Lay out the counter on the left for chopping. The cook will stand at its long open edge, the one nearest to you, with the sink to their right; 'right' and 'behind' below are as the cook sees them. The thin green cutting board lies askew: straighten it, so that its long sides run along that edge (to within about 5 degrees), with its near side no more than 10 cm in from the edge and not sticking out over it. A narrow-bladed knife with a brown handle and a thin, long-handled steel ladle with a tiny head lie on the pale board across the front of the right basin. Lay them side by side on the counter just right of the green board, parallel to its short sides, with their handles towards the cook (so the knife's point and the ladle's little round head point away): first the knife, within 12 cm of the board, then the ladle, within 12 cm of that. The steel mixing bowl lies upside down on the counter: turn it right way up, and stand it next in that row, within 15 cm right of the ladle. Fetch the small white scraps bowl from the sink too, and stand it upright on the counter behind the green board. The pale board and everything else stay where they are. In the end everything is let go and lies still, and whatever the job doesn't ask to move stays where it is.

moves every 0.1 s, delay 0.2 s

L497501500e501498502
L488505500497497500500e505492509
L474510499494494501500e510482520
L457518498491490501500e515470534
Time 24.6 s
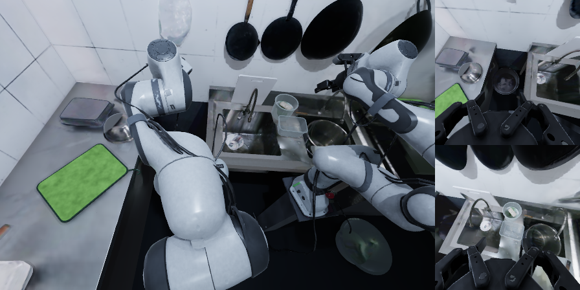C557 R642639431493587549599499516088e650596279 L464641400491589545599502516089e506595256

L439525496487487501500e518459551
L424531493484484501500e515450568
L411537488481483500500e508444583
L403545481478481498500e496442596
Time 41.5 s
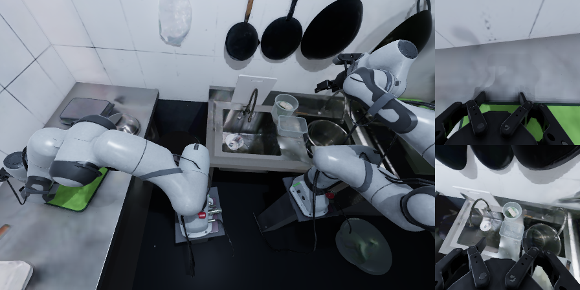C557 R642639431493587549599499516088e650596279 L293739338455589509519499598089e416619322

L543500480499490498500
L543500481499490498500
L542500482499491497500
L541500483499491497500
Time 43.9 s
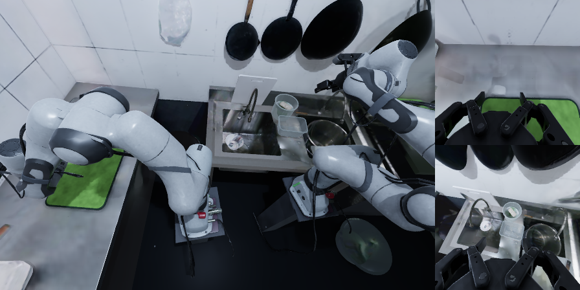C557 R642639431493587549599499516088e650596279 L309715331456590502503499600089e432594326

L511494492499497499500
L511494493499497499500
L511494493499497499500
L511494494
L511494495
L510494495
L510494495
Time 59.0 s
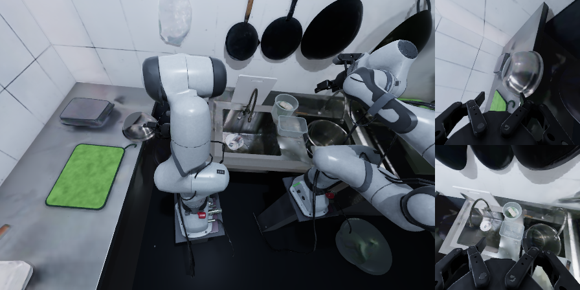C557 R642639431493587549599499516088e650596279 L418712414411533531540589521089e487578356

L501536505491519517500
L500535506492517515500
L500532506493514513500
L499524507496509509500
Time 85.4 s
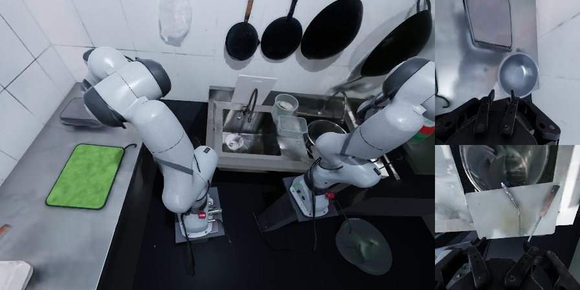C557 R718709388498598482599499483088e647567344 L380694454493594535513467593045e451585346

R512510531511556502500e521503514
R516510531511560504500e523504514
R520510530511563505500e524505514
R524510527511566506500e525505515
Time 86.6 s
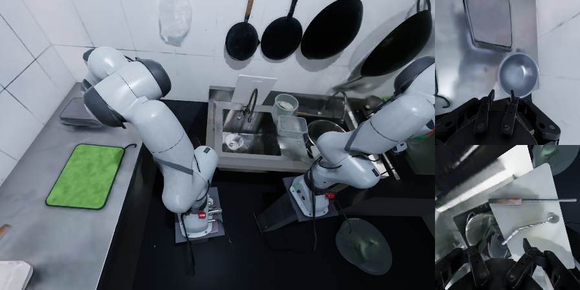C557 R738716404499596528453524415088e664571354 L380694454493594535513467593045e451585346

R529516493508564515500e524511510
R527516491508561514500e523511509
R524515490508557513500e521510508
R521514489508553512500e519510507
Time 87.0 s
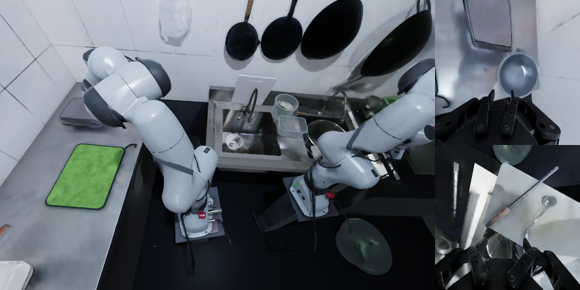C557 R748721400508594533409520464088e670573356 L380694454493594535513467593045e451585346

R517513491508548511500e517509507
R514512492507541510500e515508506
R511510495506535508500e512507505
R509507498505527507500e510506504
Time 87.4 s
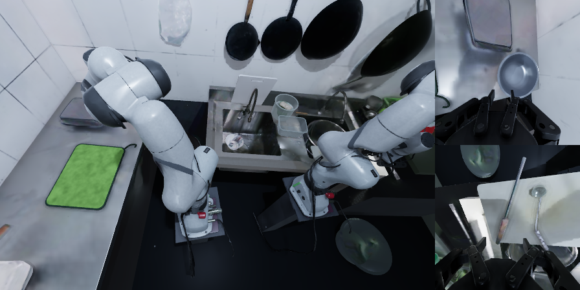C557 R754725394515593533402511515088e675576357 L380694454493594535513467593044e451585346

R506504501504520505500e507504504
R504502505504513503500e504503503
R503500507503508502500
R502499508503505501500
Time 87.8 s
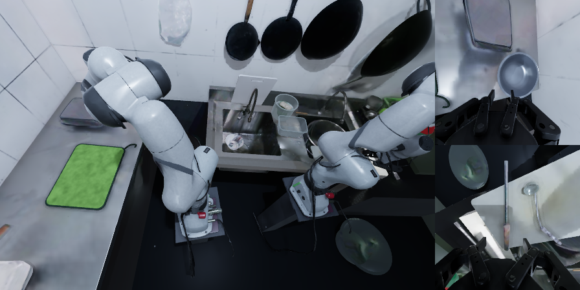C557 R756727391518593531408505539088e678577358 L380694454493594535513467593044e451585346

R502499508502504501500
R501499508502504501500
R501499508502504501500
R500499508502504501500
R500499508502504501500
R500499509503504501500
R500499509503503501500
R500499509502503501500
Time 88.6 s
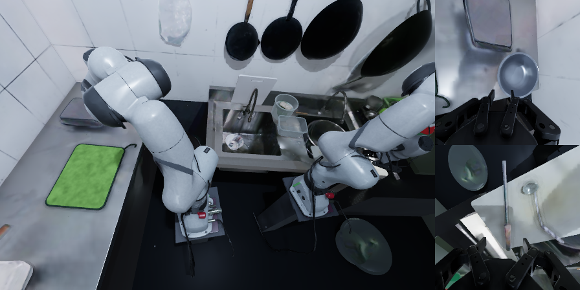C557 R757727390519593531409504541088e678577358 L380694454493594535513467593044e451585346

R500499508502503501500
R501499508502503501500
R501499508502503501500
R501509509502501501473
R502517509502500501473
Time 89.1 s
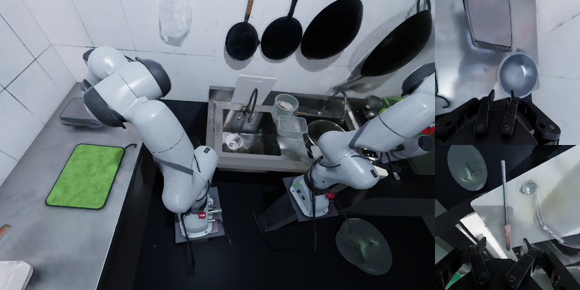C557 R757727390519593531409504542088e679577358 L380694454493594535513467593044e451585346

R502523509502499501477
R504524508502499501474
R505522508502500501483
R506517508502500500487
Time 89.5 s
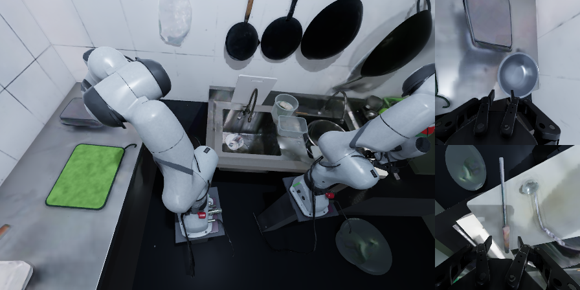C557 R756731391517593532409503541063e681579359 L380694454493594535513467593044e451585346

R505513509502500500493
R505509509
R504508508
R503508508
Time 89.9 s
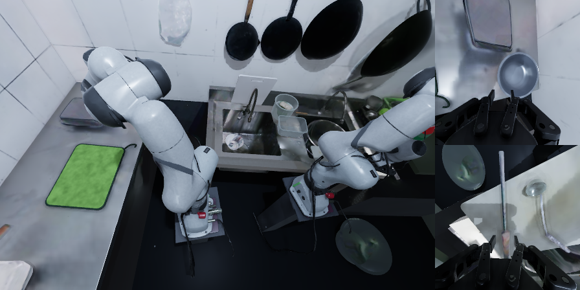C557 R756737391516593532408502539048e686582361 L380694454493594535513467593044e451585346

R503509507
R503507507
R503504507
R503501507
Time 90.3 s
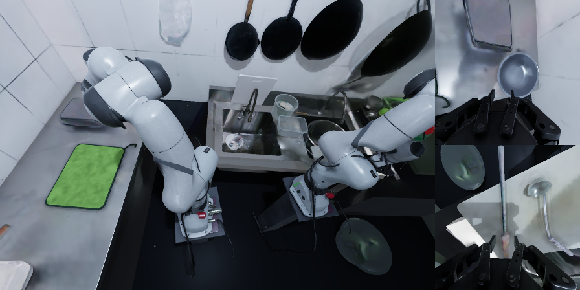C557 R757739391516593532408502539048e688584361 L380694454493594535513467593044e451585346

R503499507
R503499508
R502499507
R502499507
R502499507
R502499507
R502499507
R502499507
R502499507
R501499506
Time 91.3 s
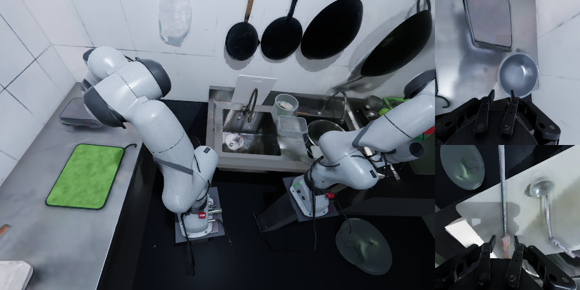C557 R757740391516593532408502539048e689585362 L380694454493594535513467593044e451585346

R501500504
R500500502
hold
hold
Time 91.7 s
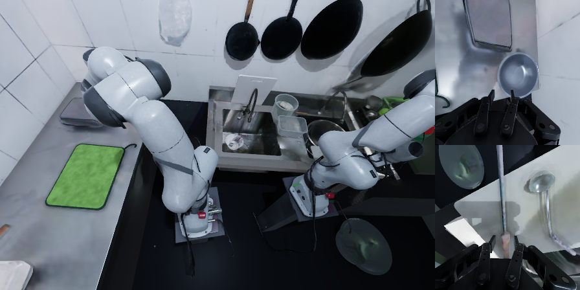C557 R757740393517593533408502540048e689585362 L380694454493594535513467593044e451585346

R500500501500500500460
R500500501500500500460
R500500501500500500460
R500500501500500500465
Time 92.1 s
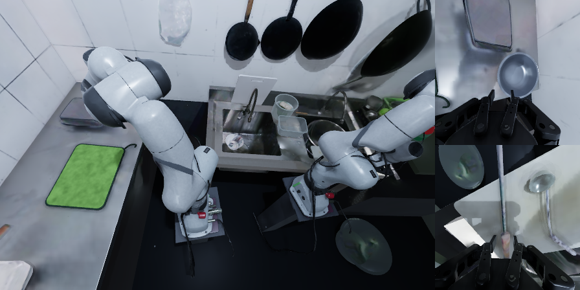C557 R757740393517593533408502540040e689585362 L380694454493594535513467593044e451585346

R500500501500500500475
R500500501500500500478
R500500501500500500478
R500500501500500500478
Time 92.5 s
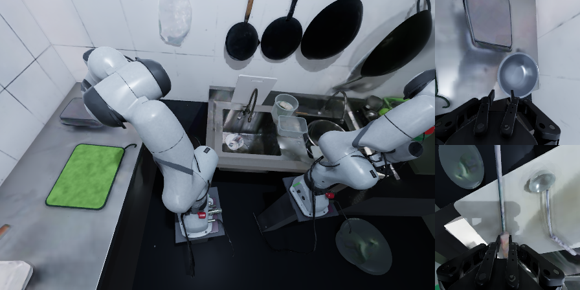C557 R758740393517593533408502540022e689585362 L380694454493594535513467593044e451585346

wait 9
R499485499 L514495500500505501500
R499470499 L528491501500510502500
R499455499 L541488500500515503500
R496456500 L537488496500513502500
R486451502502497501490 L540486490500514503500
R476449503502494502490 L542484487500515503500
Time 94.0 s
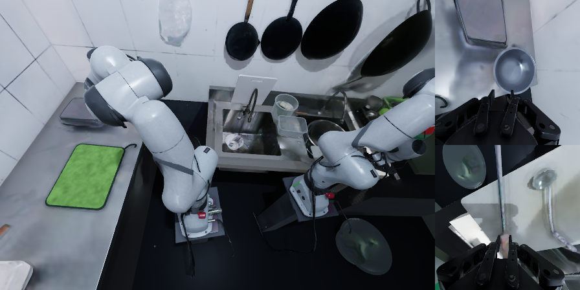C557 R760736393518593532408504540022e687583362 L386693457495593535521466592044e453584346

R470446503502492503490 L549483486500517503500
R472456502503494503490 L540486486500513503500
R465461503503492503490 L542487485500513503500
R459467504502488503490 L544487484500514503500
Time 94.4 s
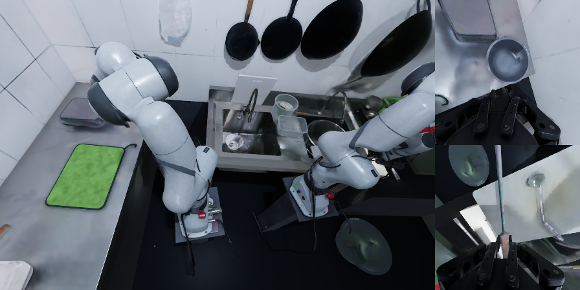C557 R759724395517593532406505535022e678577358 L396689458497593536535467588044e457580344

R455470505501485503490 L549486484500516503500
R462475504501489503490 L538489484500513503500
R461476504501488503490 L539488483500513503500
R459476504501487503490 L541488482500514503500
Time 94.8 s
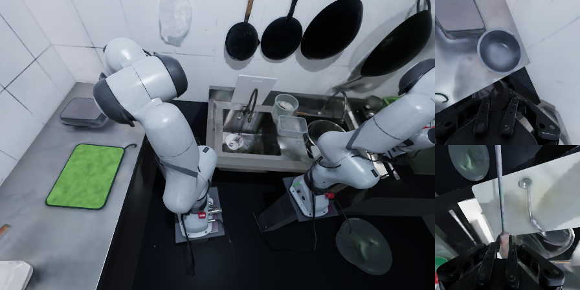C557 R753717397513593535403504525022e669573355 L407686458500593536546468583044e463577342

R456476505501485503490 L547488481500516503500
R463479503501488502490 L538490481499513503500
R462479503501487502490 L540490479499513503500
R460479503501485502490 L542490478499515503500
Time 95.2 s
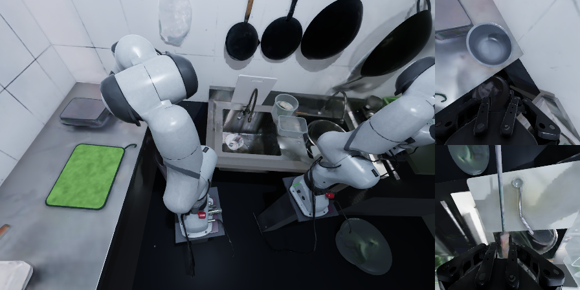C557 R744713399507593536401503512022e663570352 L418683458502593537557468576044e469574340

R456478503500483502490 L548490477499517503500
R464481501500486501490 L539492478498513503500
R462480501500486501490 L541491478498513503500
R460480501500484501490 L543491477499514503500
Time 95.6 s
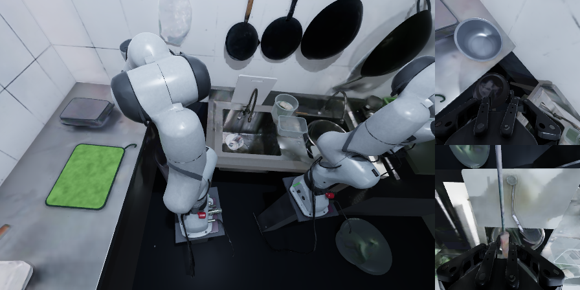C557 R736709402501593537400501498022e655568348 L430680456505593537570470565044e478571337

R456479501500482501490 L549490477499516503500
R463482499500486501490 L540493479499513502500
R462482498500486501490 L541492478499513503500
R460483498500485501490 L543492477499514503500
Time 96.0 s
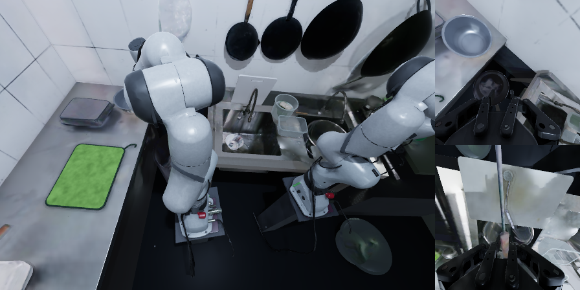C557 R727705405495593538401501484022e649567345 L442678454507593536579473555044e486569334

R456482498499483501490 L548492475499516503500
R463484497499486501490 L539493477500513502500
R462484496499485500490 L540493476500513503500
R461484495499484500490 L541493475500514503500
